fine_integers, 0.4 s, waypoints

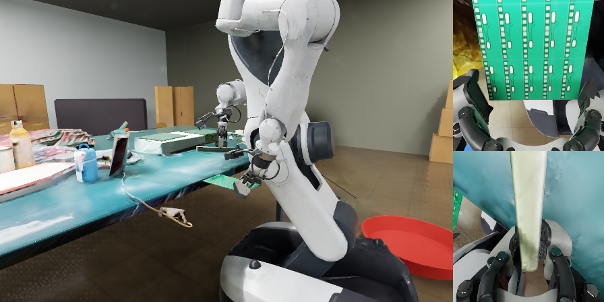R 204 10 74, -6 29 -95, 49 -82 -29, 27. L -49 237 -15, 41 -6 -91, -13 -99 1, 112. Camera -419 1024 316, 49 -84 -21, -86 -50 0
20418,1047,7406,-27385,-7375,-211,2740,-4882,23703,-1543,30281,-1901,6503,11162

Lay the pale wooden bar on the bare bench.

25029,-10533,8469,-27937,1,-822,1388,-4885,23705,-1540,30282,-1901,6503,8812
